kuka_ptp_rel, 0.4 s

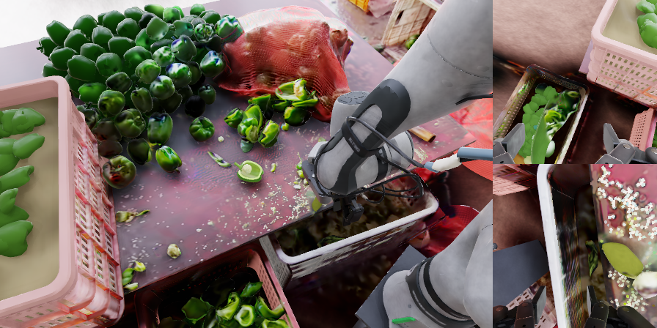R joints 9 6 -22 -167 8 156 -82, 244 -451 376, -27 9 -96, 84 -47 -27, 51. L joints 9 -64 4 -164 -1 128 12, 347 447 754, 48 1 -88, -1 -100 -2, 89. Camera 155 -11 1138, 41 -40 -82, -69 -73 1

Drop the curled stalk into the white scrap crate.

R: PTP_REL {A1 0.09, A2 -0.12, A3 -0.04, A4 0.03, A5 -0.11, A6 -0.15, A7 0.18}
R: GRIP(50.5)
